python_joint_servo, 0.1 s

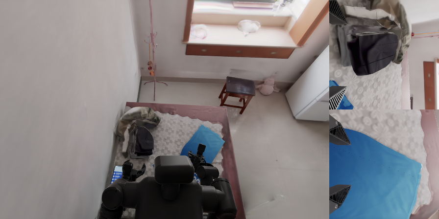R joints 16 -1 1 -124 -34 60 -37, 387 -210 116, 57 -12 -81, -28 -96 -6, 73. L joints 58 11 5 -143 8 23 -3, 276 223 206, 82 -14 -56, -16 -99 1, 103. Camera -114 24 1466, 56 2 -83, 6 -100 1
right.servo_j([0.272, -0.012, 0.021, -2.163, -0.596, 1.053, -0.649])
right.gripper.move(0.073)
left.servo_j([1.005, 0.198, 0.090, -2.495, 0.140, 0.394, -0.060])
left.gripper.move(0.103)

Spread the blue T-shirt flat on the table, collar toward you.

right.servo_j([0.133, -0.010, 0.094, -1.992, -0.750, 0.971, -0.876])
right.gripper.move(0.066)
